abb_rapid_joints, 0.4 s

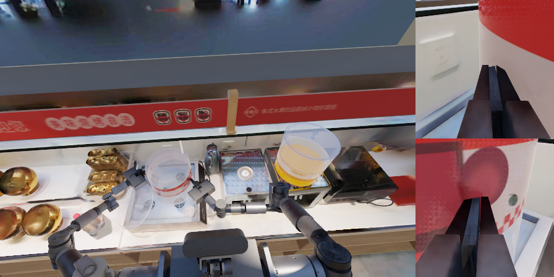R joints -36 93 0 -82 -27 51 86, 563 108 305, 81 56 -14, 57 -82 2, 0. L joints 29 38 9 -67 -34 -38 -38, 674 398 303, 67 -72 -14, -73 -68 -3, 0. Camera -79 12 1380, 69 -2 -73, -6 -100 -3
T_ROB_R: MoveAbsJ [-35.6,92.6,0.2,-82.3,-26.9,51.3,85.5], vmax, fine, tool0;
T_ROB_R: g_MoveTo 0.0;
T_ROB_L: MoveAbsJ [28.5,38.3,8.7,-67.3,-33.8,-37.8,-37.9], vmax, fine, tool0;
T_ROB_L: g_MoveTo 0.0;

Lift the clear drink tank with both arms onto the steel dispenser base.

T_ROB_R: MoveAbsJ [-32.5,91.0,-0.5,-87.2,-24.0,53.4,82.7], vmax, fine, tool0;
T_ROB_L: MoveAbsJ [25.8,35.9,10.0,-69.7,-30.5,-40.9,-40.2], vmax, fine, tool0;
